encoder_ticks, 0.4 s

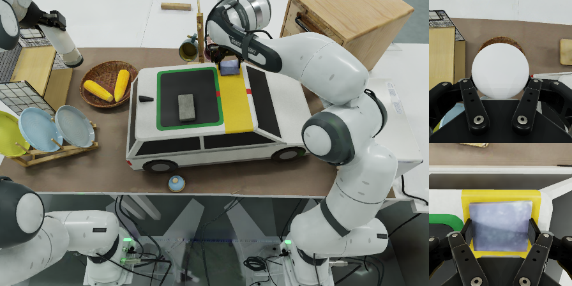R joints -3 25 37 -76 -14 96 27, 595 -79 246, 0 0 -100, 12 -99 0, 71. L joints 0 -22 8 -111 -3 123 8, 557 472 450, 57 3 -82, 5 -100 0, 62. Camera -130 -46 979, 48 2 -88, 1 -100 -2
2014,2336,2468,1187,1889,3135,2355,71,2051,1801,2134,790,2008,3451,2139,62

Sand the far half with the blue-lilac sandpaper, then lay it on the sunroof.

2031,2361,2458,1226,1880,3120,2358,31,2051,1801,2134,790,2008,3451,2139,22
